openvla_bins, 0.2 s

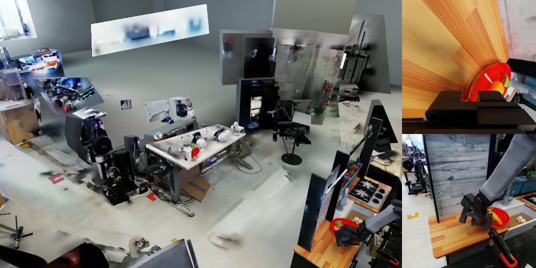R 965 682 1720, 1 46 89, -1 -89 46, 4. Camera 1551, 0 -87 -49

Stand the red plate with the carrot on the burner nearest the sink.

135 124 115 131 130 127 0
